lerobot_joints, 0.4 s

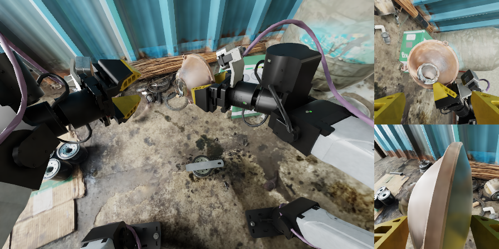R joints 17 71 46 4 -32 6, 338 -32 251, 60 74 -30, 68 -67 -28, 63. L joints 5 62 54 -21 54 -59, 308 123 305, 59 -75 -28, 8 -30 95, 68. Camera 81 27 549, 45 -2 -89, -11 -99 -3
{"right_j1.pos": 17.3, "right_j2.pos": 70.7, "right_j3.pos": 46.0, "right_j4.pos": 4.0, "right_j5.pos": -31.6, "right_j6.pos": 5.7, "right_grip.pos": 67, "left_j1.pos": 5.4, "left_j2.pos": 61.8, "left_j3.pos": 54.2, "left_j4.pos": -20.7, "left_j5.pos": 53.6, "left_j6.pos": -59.4, "left_grip.pos": 72}

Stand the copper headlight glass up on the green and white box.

{"right_j1.pos": 14.3, "right_j2.pos": 68.4, "right_j3.pos": 50.2, "right_j4.pos": -1.2, "right_j5.pos": -26.2, "right_j6.pos": -8.2, "right_grip.pos": 23, "left_j1.pos": 16.8, "left_j2.pos": 57.5, "left_j3.pos": 57.2, "left_j4.pos": -40.4, "left_j5.pos": 48.9, "left_j6.pos": -46.5, "left_grip.pos": 73}
